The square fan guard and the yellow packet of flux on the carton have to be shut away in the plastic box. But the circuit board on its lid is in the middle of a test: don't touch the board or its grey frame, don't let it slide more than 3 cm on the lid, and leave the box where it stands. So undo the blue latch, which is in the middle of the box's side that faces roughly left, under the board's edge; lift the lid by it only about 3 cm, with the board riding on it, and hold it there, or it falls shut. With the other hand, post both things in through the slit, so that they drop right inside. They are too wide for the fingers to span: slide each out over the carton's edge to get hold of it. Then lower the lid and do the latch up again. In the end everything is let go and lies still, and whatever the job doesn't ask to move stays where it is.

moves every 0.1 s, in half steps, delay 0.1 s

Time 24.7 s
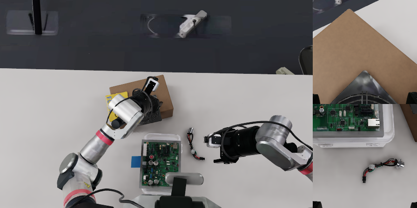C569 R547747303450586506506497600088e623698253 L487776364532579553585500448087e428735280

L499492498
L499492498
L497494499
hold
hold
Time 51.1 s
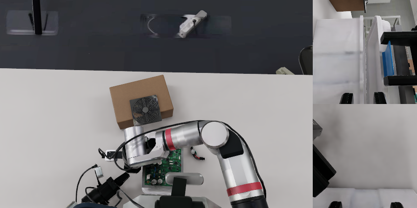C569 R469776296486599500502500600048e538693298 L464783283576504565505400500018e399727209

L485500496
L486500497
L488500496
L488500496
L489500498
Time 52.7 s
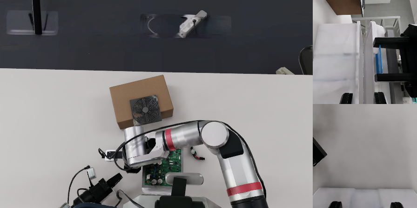C569 R469776296486599500502500600048e538693298 L457781283576504564505400500018e397725211

L500516621509508499500e525564575
L505510645506508498500e533568594
L510502656503504498500e541562605
L518490653502502496500e545550608
L521484636498502494500e545536600
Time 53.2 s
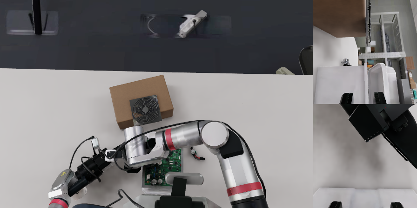C569 R469776296486599500502500600048e538693298 L458785315580502560504400498018e404739230

L520482607495502493500e539522582
L515484565e525510551
L508490526e510504522
L502498506
hold
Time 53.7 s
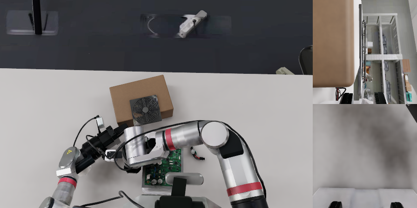C569 R469776296486599500502500600048e538693298 L461782334581500559500400500018e411744245

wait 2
L509500506500500500509
L514500510500500500509
L516500509500500500505
L513502508
L511502505
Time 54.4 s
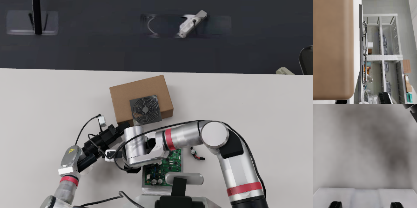C569 R469776296486599500502500600048e538693298 L464782336581500559501400500027e412744246

L509500506
L510500508
L510500508
L507502503
L507502503
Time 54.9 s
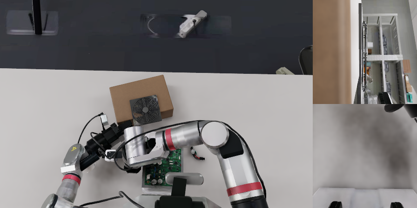C569 R469776296486599500502500600048e538693298 L466782337581500559501400500027e413745248

L508500504
L509500506
L508500504
L505500504
L505500504
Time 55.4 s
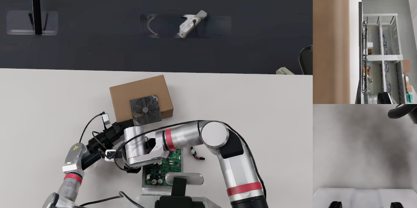C569 R469776296486599500502500600048e538693298 L467782338581500559501400500027e414745248

L506500505
L508500504
L507502503
L507502503
L505500504
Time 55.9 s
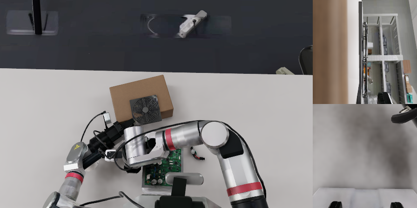C569 R469776296486599500502500600048e538693298 L469782339581500559500400500027e415745249

L504500502500500500473
L501500502500500500473
L500500500500500500487
hold
hold
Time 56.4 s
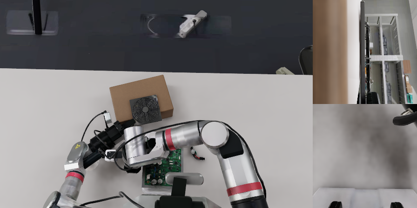C569 R469776296486599500502500600048e538693298 L469782339581500559500400500005e415745250

hold
L500494500
L500490500
L499494498
hold
hold
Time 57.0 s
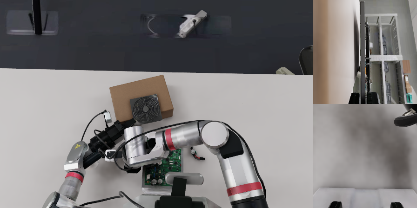C569 R469776296486599500502500600048e538693298 L470781339581500559500400500005e414745249

hold
L487500495
L478500489
L472500488
L475500488
L475500488
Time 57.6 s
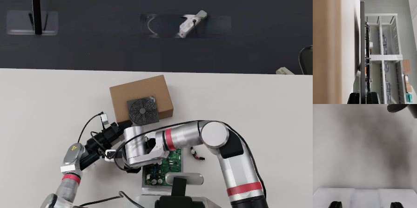C569 R469776296486599500502500600048e538693298 L466781337581500559500400500005e412744247

L474500486
L474500484
L475500485
L477498484
L476498483500502500496
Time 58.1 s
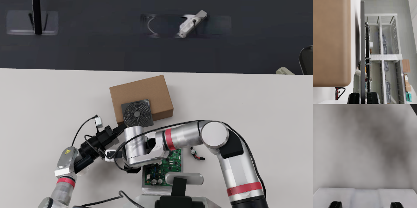C569 R469776296486599500502500600048e538693298 L459781333581501559500400500005e410743245

L478500481
L477500484
L479500480
L480498478
L480498478502502499496
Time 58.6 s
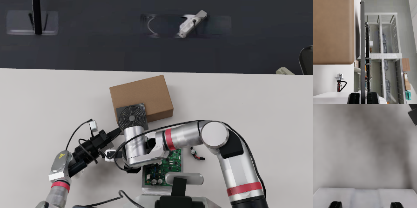C569 R469776296486599500502500600048e538693298 L454781329581501558500400500005e407741242

L481500479
L481500479500502500496
L484500477
L484498477
L486498476500502500496
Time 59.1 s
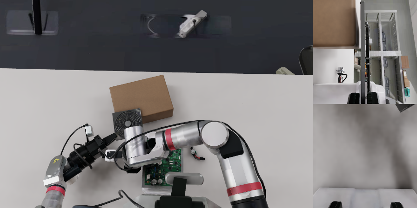C569 R469776296486599500502500600048e538693298 L450781323582500557500400500005e405740238

L487498475
L489498474500504500496
L489500474
L489500476
L492500474500502500496
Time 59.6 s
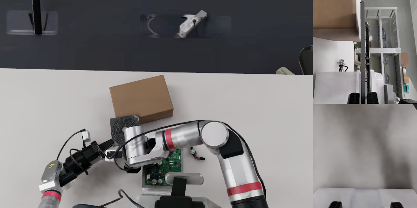C569 R469776296486599500502500600048e538693298 L447781316584500555500400501005e403738234

L495498472502504499496
L495498472
L494498473500504500496
L495498472
L500498471
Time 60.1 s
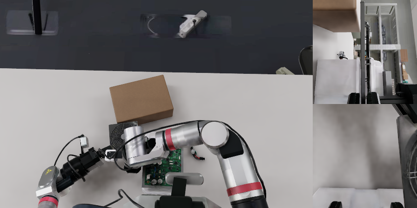C569 R469776296486599500502500600048e538693298 L446781309585500552500400500005e402737230

L501500470500504500496
L499500474
L501500473500504500496
L503500469
L504500471500504500496
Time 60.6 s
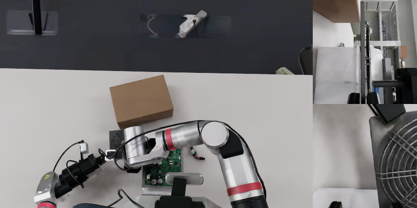C569 R469776296486599500502500600048e538693298 L446781302587500550500400500005e401736226

L502500472
L505498472501504502496
L507500471
L508500473502504499496
L506500474e491490494
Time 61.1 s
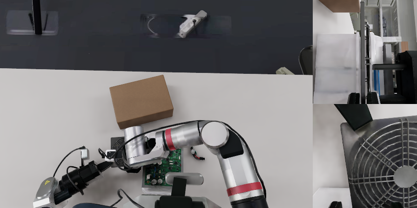C569 R469776296486599500502500600048e538693298 L447781294588500547500400500005e400734221

L509500474500504500496e490488492
L510500472
L512500472500504500496
L511502473
L515500475499504498496
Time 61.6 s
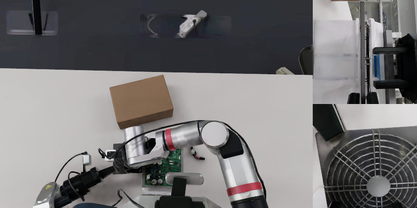C569 R469776296486599500502500600048e538693298 L450781288590500544501400500005e399732219

L516500474
L516498474500504500496
L515500475
L518500480
L522500483
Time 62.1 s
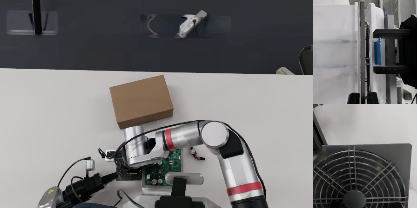C569 R469776296486599500502500600048e538693298 L454781281591500541500400500005e399731215

L525500483500502500496e498496494
L522500483e498496497
L524500489
L527500496
L530500498
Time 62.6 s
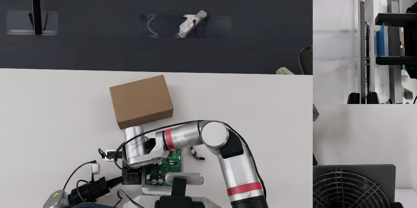C569 R469776296486599500502500600048e538693298 L460781278591501541501400500005e399730213

L530500498
L528500498
L528498498
L529500500
L530500498
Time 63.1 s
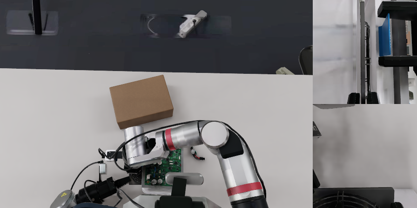C569 R469776296486599500502500600048e538693298 L467781278591501541501400500005e401731212

L530498498
L527498501
L522500500
L517498500
L517498500
